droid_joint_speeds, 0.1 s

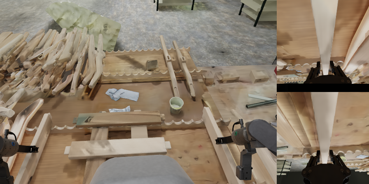R joints 99 89 -94 -120 -44 -50 52, 414 -357 102, 49 0 -87, -1 100 0, 29. L joints -34 105 36 -111 60 -52 -22, 406 448 99, 49 0 -87, -1 100 -1, 30. Camera -45 20 790, 76 -3 -65, -4 -100 0

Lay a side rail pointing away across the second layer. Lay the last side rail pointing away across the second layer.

[-0.03, -0.04, -0.03, 0.03, 0.00, 0.01, 0.01, 1.00, 0.12, 0.00, -0.06, 0.01, 0.01, 0.04, 0.01, 1.00]
